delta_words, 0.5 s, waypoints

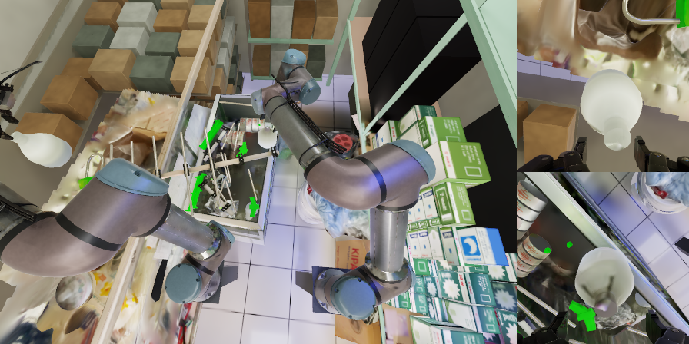R 14 832 573, -30 92 -24, 62 -1 -79, 82. L -770 539 377, -33 94 2, 6 5 -100, 52. Camera 1226, -3 92 39, 100 4 0

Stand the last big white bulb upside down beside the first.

R right 121 up 79 near 26 cw 9 open 4 L right 116 up 62 away 23 tipaway 0
